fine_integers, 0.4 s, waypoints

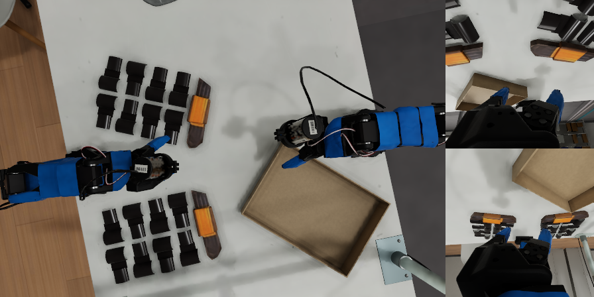R 0 -112 130, 3 63 -78, -100 7 2, 49. L 0 112 127, -2 -62 -78, 100 -9 4, 57. Camera 1 4 710, 2 0 -100, -14 -99 -1
3,-11230,12996,-17561,18956,6429,4894,-34,11235,12701,19183,17348,-6327,5683

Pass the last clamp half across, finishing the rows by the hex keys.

done
